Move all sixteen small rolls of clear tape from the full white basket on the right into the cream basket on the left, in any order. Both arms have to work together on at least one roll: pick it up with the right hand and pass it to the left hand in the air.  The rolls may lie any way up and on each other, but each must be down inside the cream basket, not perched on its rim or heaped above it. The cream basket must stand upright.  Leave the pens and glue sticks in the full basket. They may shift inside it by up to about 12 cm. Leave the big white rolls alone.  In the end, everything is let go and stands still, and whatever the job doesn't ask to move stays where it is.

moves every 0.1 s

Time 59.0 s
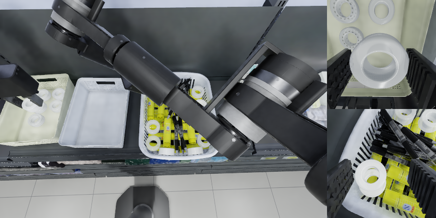C563 R494614332558578524537501407052e526564273 L397614307501600502599499511048e330576263

R502519500 L503521496499500502490
R500509499 L501510499
R500503499 L500503499499500500504
hold
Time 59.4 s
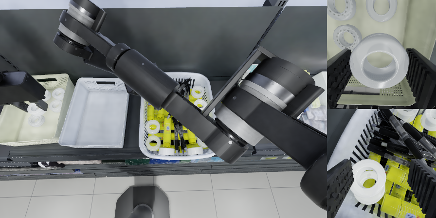C563 R495617332559577524537500407052e526565272 L397617306499600501599500512048e332579261

L500500500500500500490
hold
L500500500500500500504
R501503501500500500474 L499506500
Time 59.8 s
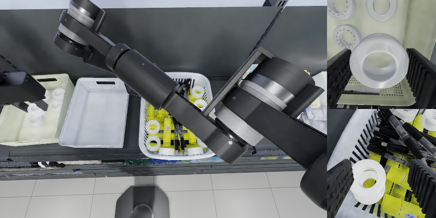C563 R495617332559577524537500407045e526565272 L397618306500600501599500512048e332579261

R502505501500500500474 L499512500500500500490
R502507500500500500488 L499522500
R502509500 L498528500500500500504e507522484
R502510500 L498530498e509525481
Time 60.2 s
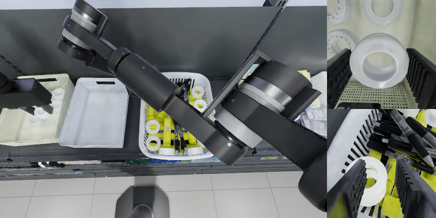C563 R495620332559577524538501407027e526566271 L396625307499600502599501511048e333583258

R501510500 L502531496499500500490
R500509500 L501526498
R500507500 L500521499
R500505500 L499514499e507513489
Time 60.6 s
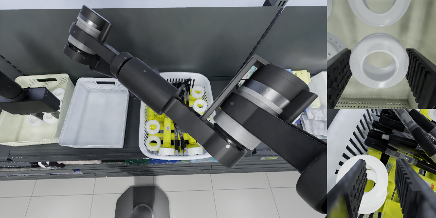C563 R496624332559577524537500407026e526567270 L397636306499600502599501511048e335589253

R500503499 L499509499e509513489
R500502499500500500480 L503505498499500499514
R500501500500500500480 L501502499500500499510
R500500500500500500492
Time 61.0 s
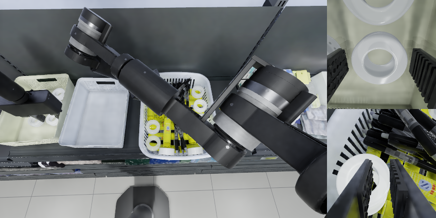C563 R496624332559577524537500407015e526567270 L397638306499600501599500510059e337592251

R500500500500500500492
R500500500500500500492
hold
R500492500 L500491500
R500484500 L500482500
R497468500500500505490 L500462500
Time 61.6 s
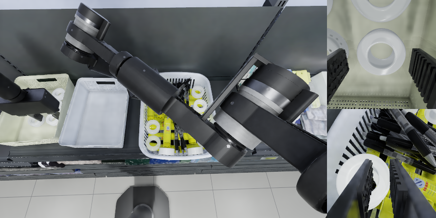C563 R495620331558578524537500407015e527567271 L397633305499600501599501510058e337591252

R495454499500500510490 L500445501
R491459498501501519490 L507437504501500490514e511491510
R487470496501501527490 L512437504501501481514e508498502
R485479493501501530490 L517452503501501472506
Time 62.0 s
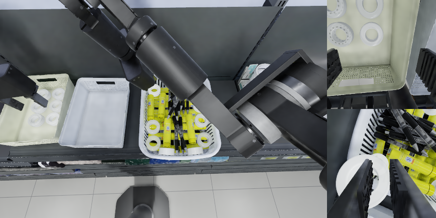C563 R489604329531592523536511407015e536567273 L400609306518598501598482509072e339588255

R483484490501500530490 L520465504502500467500
R480488488500500530490 L523474502501500466500
R478491488499501531490 L526479502501500466500
R477494487499501531490e504539473 L529484503501500466500
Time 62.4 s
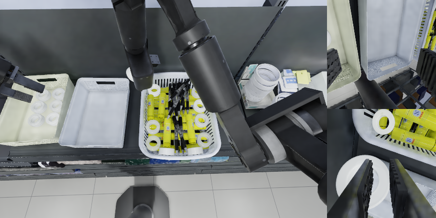C563 R479598324487597522528524407015e543579267 L411597308564577505577436506072e340596245

R478496486500501530490e500541468 L531488503500500466500
R476498485499501530490 L533492502499500466500e532527465
R476499485499501530490 L534495502499501466500e537524465
R476500485499500530490 L536497502499501465500
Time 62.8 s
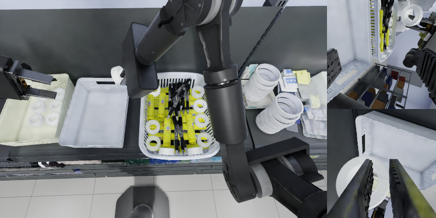C563 R468596318446582520514533407015e543595253 L425592309593536504536407501072e351606233

R476501484499500530490 L535499503499500466500
R474502483499501524490 L539501503499500473500
R473503482498501519490 L542501503499500480500e521502493
R477502485499500510490 L533499502499501490500e504500500
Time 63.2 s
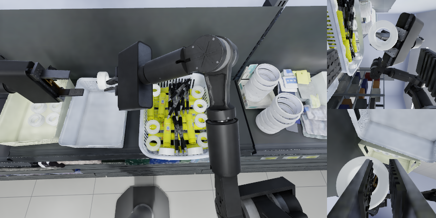C563 R459595313424562520504534406014e540605238 L438591312600501505501400499072e363609226

R486502490 L520502501
R492500495 L509501501
R497499499 L503500500
hold
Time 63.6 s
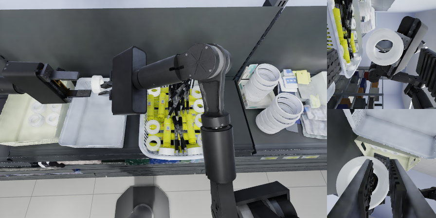C563 R455596310423560519503534406014e538606235 L443592312600500504500400501072e363609227

Le495501500
Le495501500
hold
hold
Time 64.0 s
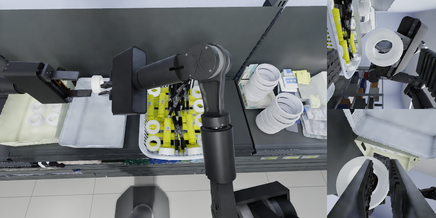C563 R455596310423560519503534406014e538606235 L443592312600500504500400501072e362609227

hold
L504498500
L509497499
L514496499
L518496499e491499504
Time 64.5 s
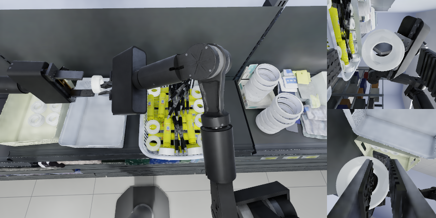C563 R455596310423560519503534406014e538606235 L448591312600500504500400501072e363609228

L518497499e487499505
L514502498
L510500499500500500490
L507499500500500500490
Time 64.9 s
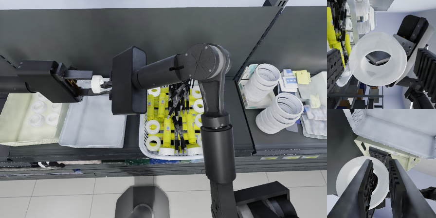C563 R455596310423560519503534406014e538606235 L453591312600500504500400500066e361608229

L504500500500500500473e485499505
L502500499500500500476e480499505
L499503499500500501489
L499501500500500501492
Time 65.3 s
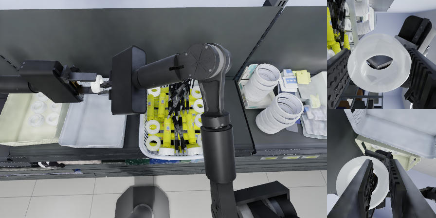C563 R455595310423560520503534406014e538606235 L454591312600500504500400501049e357608230

L500500500500500500492
L500500500500500500492
hold
R501500500500500500514
R501500500500500500513
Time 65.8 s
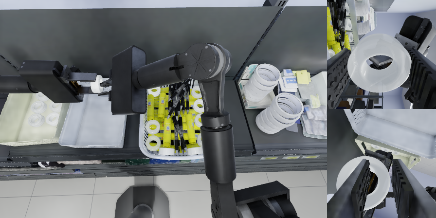C563 R455595310423560520503534406024e538606235 L454591312600500504500400501049e356608230

R509501502500500500505 L492500499
R517501503 L484500498e481501500
R526504509505494490500 L467503495499500508490e464499500
R532507514511489481500 L452506491498501516490
